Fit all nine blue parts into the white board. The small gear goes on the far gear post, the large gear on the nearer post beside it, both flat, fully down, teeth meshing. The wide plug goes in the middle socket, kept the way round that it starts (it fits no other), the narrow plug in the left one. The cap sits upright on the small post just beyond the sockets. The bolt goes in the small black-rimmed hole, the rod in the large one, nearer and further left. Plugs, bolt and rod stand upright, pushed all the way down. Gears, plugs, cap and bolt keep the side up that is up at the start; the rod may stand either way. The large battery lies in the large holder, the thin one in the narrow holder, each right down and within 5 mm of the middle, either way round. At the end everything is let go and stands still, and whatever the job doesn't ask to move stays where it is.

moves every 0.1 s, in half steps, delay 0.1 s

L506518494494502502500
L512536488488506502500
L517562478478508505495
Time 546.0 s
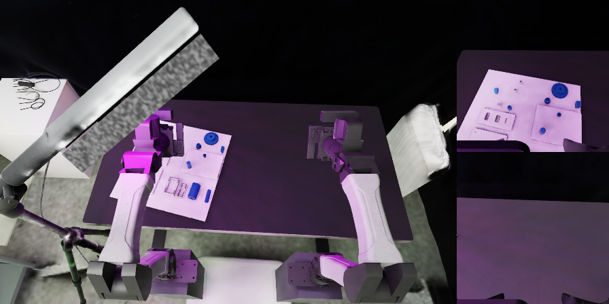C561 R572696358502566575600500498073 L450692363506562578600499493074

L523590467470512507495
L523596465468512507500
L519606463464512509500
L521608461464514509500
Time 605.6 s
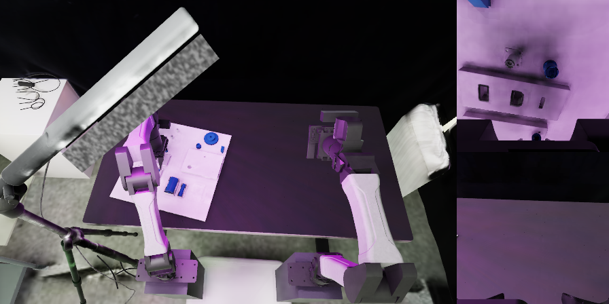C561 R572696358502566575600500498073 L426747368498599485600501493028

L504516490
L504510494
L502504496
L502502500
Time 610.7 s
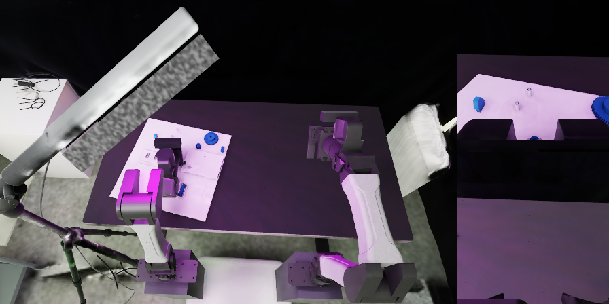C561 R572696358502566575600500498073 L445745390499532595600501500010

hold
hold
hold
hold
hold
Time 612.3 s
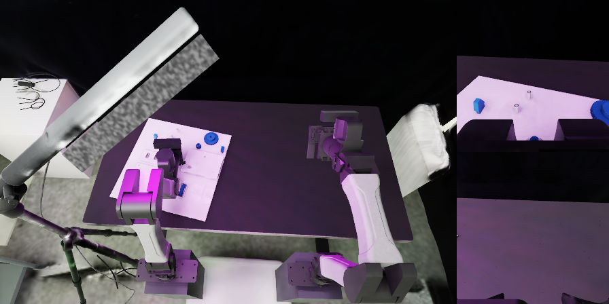C561 R572696358502566575600500498073 L445744390499530596600499501010

L500518496
L500514498
L500514498
L498514498
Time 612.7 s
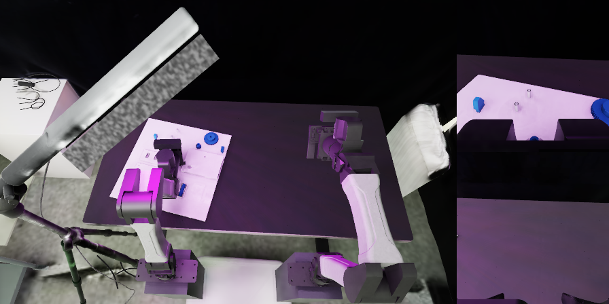C561 R572696358502566575600500498073 L445745390499530595600499501010

L500512498
L500506500
hold
hold
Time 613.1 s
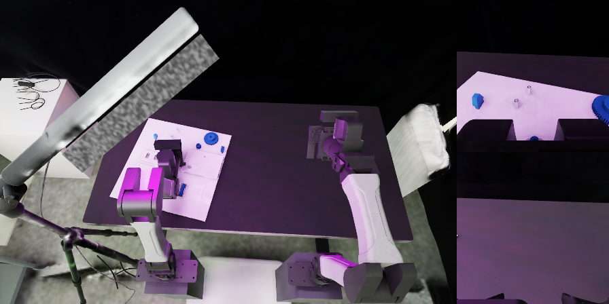C561 R572696358502566575600500498073 L445746390499531595600499501010

hold
L500500500500500500518
L500500500500500500518
L500500500500500500516
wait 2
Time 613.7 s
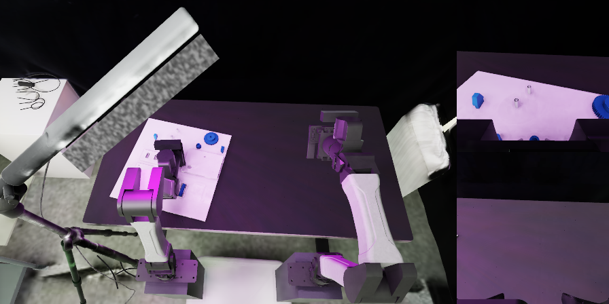C561 R572696358502566575600500498073 L445747390499531595600499501027

hold
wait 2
L500464508506500500500
L500428514510500500500
L500398514510500500500
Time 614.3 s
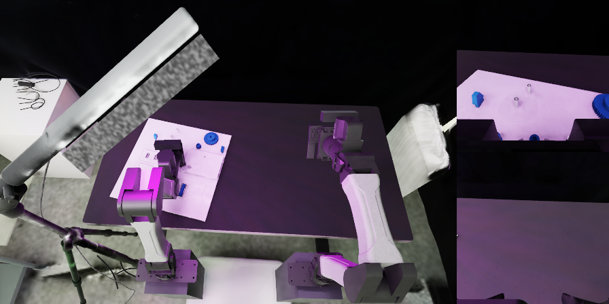C561 R572696358502566575600500498073 L445747389499534594600500501026

L501366522518500502500
L501366526510500500500
L501384522496500500500
L500418518490500500500
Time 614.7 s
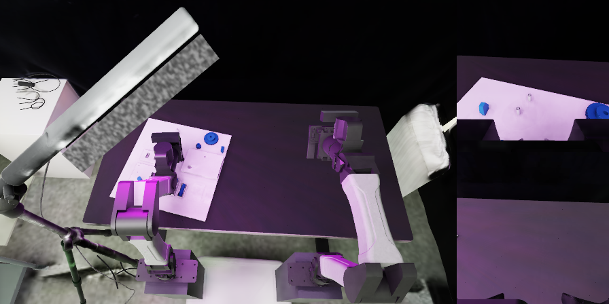C561 R572696358502566575600500498073 L445737388499539592600500501026

L501438520494502500500
L500458518492502500500
L500470514488502500500
L500466518482502500505
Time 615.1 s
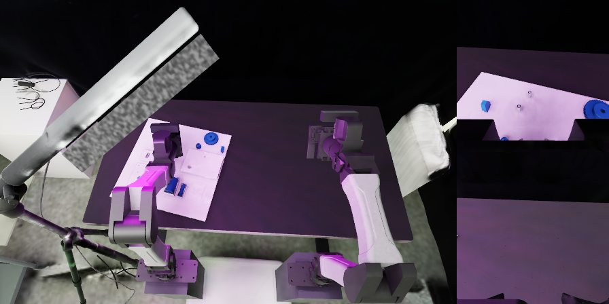C561 R572696358502566575600500498073 L445734388499551586600500501026

L501466520474500501505
L499470520472500501505
L501472520470502499500
L500476518468502499500
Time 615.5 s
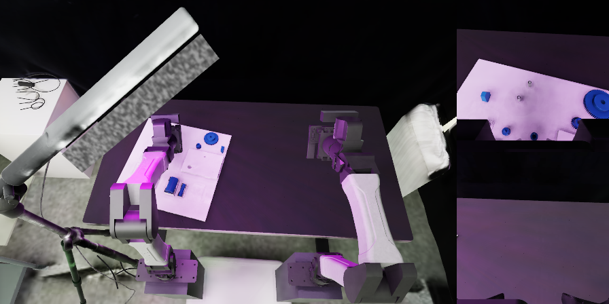C561 R572696358502566575600500498073 L445733387499571571600501501031

L501478520468502499500
L499478522470500499505
L499482520470500499505
L501498520478502499500
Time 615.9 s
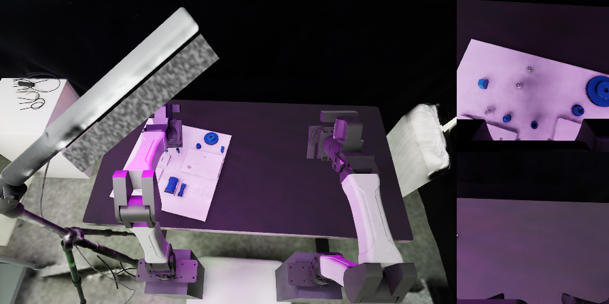C561 R572696358502566575600500498073 L445733386499585553600501501035

L501512520488502498500
L500522514490502498500
L500512510494502498500
L500506512
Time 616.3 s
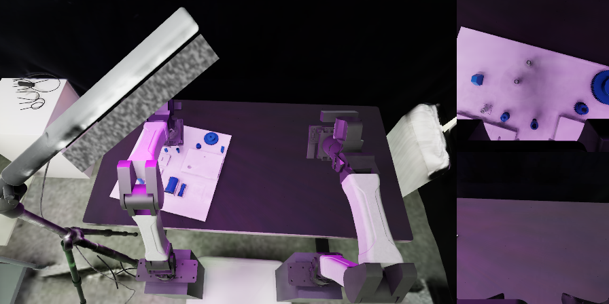C561 R572696358502566575600500498073 L445737387499590543600501501036

L500500512
L500502510504500498500
L500510504
L500516498498500498500
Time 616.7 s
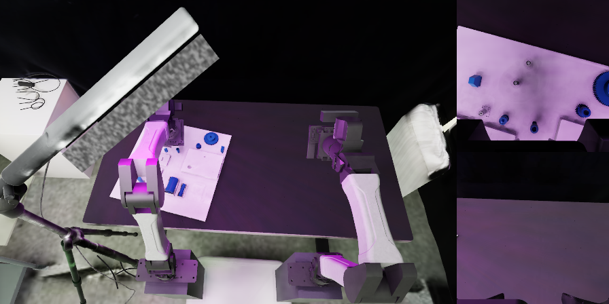C561 R572696358502566575600500498073 L445738388499590543600501501036

L500522494
L500524492
L500520494
L500516494
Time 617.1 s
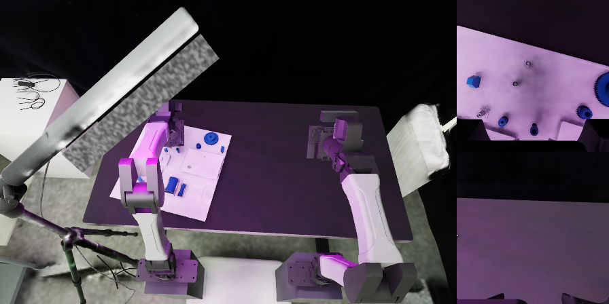C561 R572696358502566575600500498073 L445739388499590543600501501036

L500510496
L500510496
L500510496
L500510496
L500508496
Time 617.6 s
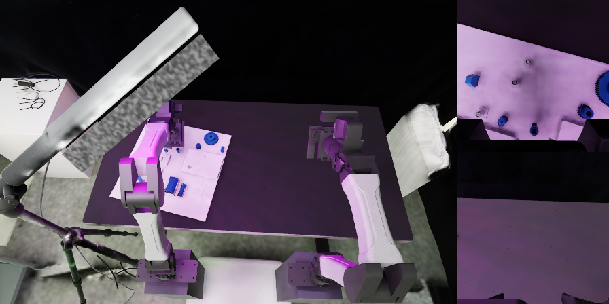C561 R572696358502566575600500498073 L445740388499590543600501501036

L500504498
hold
hold
hold
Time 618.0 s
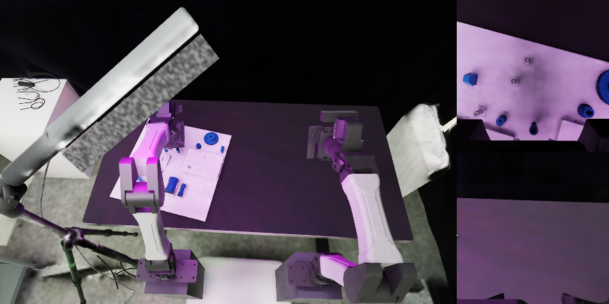C561 R572696358502566575600500498073 L445741387499591542600501500036

L496510506
L494518510
L494520508
L496516506
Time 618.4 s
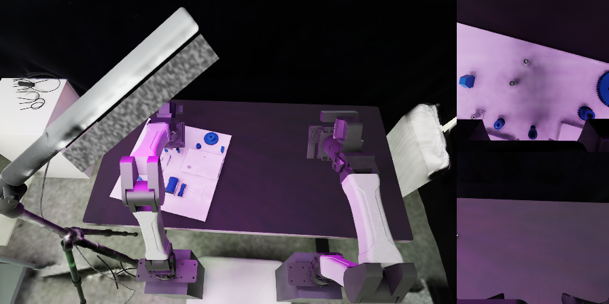C561 R572696358502566575600500498073 L445743388500591542600500500036

L496512506
L494512506
L494516502
L494518500
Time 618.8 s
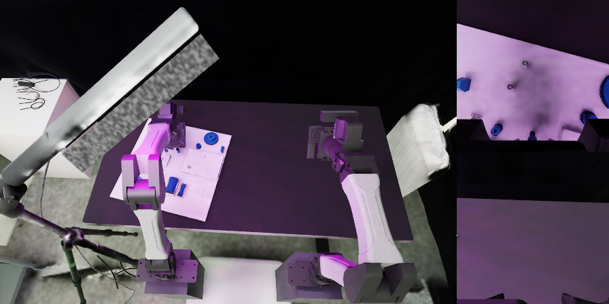C561 R572696358502566575600500498073 L445745390500591543600500500036

L494512498
L494506498
L494502500
L494500502
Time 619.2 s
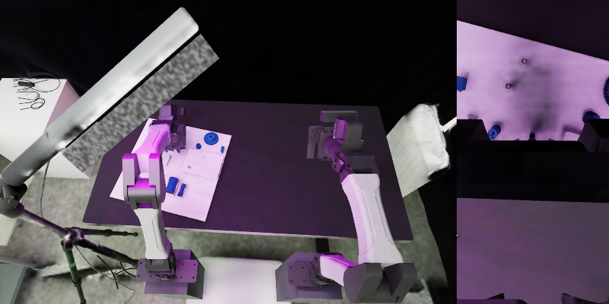C561 R572696358502566575600500498073 L445747389500591542600500500036

L494500500
L494500500
L496500500
hold
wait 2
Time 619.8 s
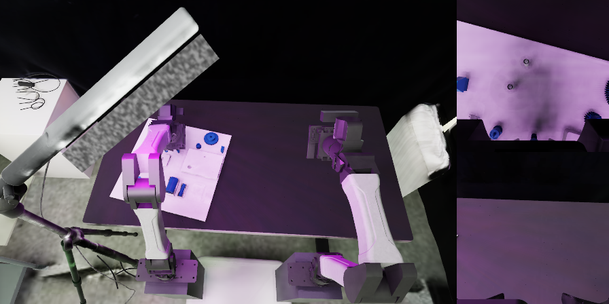C561 R572696358502566575600500498073 L445747389500591542600500500036

L500500500500500500464
L500500500500500500464
L500498500500500500478
L500500500500500500491
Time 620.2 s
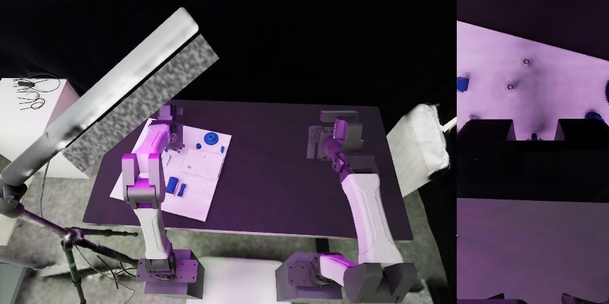C561 R572696358502566575600500498073 L445747389500591542600500500010

L500498500500500500491
L500500500500500500491
L500466506504500500491
L498434510508500500491
L484428486502494500491
L467422473502488500491
L465422477506488500491
